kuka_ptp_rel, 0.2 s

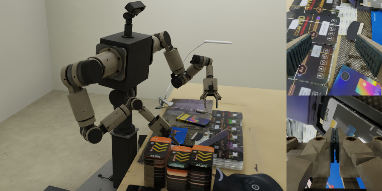R joints 112 -93 36 106 -3 -78 -71, 414 -146 45, 54 40 -74, -59 -44 -68, 1. L joints -117 -79 123 -117 -43 82 19, 500 188 143, 27 -69 -67, -93 -36 0, 60. Base. Camera 936 -1609 871, -41 84 -34, 90 44 0

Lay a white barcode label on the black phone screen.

R: PTP_REL {A1 -0.28, A2 -0.20, A3 0.24, A4 -0.27, A5 -0.12, A6 0.20, A7 -0.28}
R: GRIP(0.0)
L: GRIP(58.4)
